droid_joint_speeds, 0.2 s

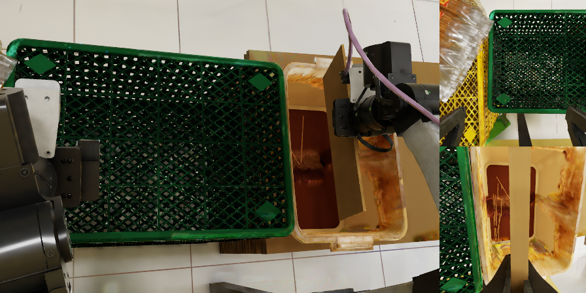R joints 1 101 86 -64 16 0, 368 -272 172, 18 -27 -95, -4 -96 26, 6. L joints 12 74 91 -79 6 11, 276 269 322, 47 0 -88, -2 -100 0, 90. Camera 160 211 862, 22 -29 -93, -7 -96 29

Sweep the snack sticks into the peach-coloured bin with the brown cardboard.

[-0.14, -0.08, -0.07, 0.12, -0.69, 0.00, 1.00, 0.00, 0.00, 0.00, 0.00, 0.00, 0.00, 0.00]
